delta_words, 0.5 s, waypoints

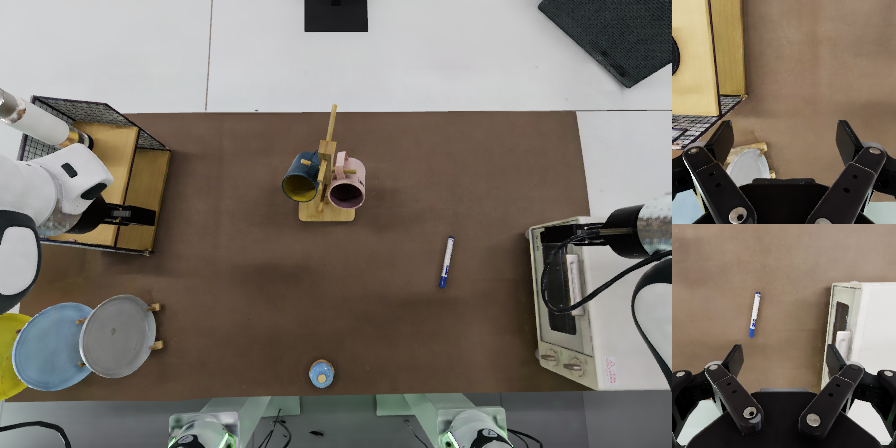R 421 557 60, -3 100 5, 100 3 -1, 87. L -387 591 99, -4 100 5, 100 4 -7, 88. Camera 882, 1 99 15, 100 -1 0

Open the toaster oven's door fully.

R right 16 down 18 near 22 tipnear 1 tipright 9 close 53 L left 33 up 3 away 11 tipaway 8 ccw 5 close 43
